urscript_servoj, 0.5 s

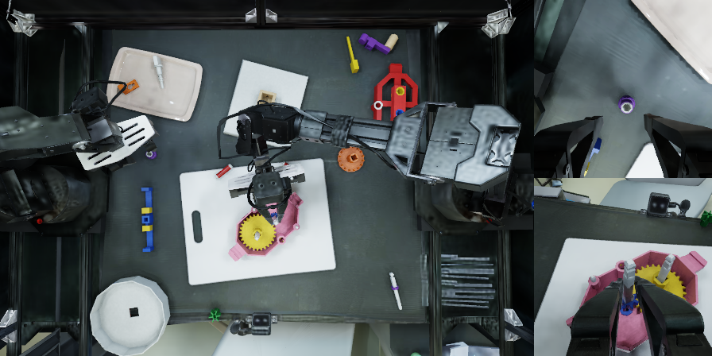R joints -17 40 -11 55 100 -129, -54 -31 107, -89 -20 -41, -22 98 0, 10. L joints 26 -16 53 1 51 -95, 91 275 59, 0 0 -100, 49 -87 0, 45. Camera 15 -8 701, 3 -1 -100, 0 -100 1
servoj([-0.2979, 0.6904, -0.1946, 0.9582, 1.7432, -2.2527]) # right
rq_move(213) # right
servoj([0.4621, -0.2791, 0.9213, 0.0176, 0.8973, -1.6523]) # left
rq_move(68) # left

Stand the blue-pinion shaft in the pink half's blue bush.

servoj([-0.2971, 0.7075, -0.1933, 0.9518, 1.7334, -2.2649]) # right
rq_move(255) # right
rq_move(65) # left
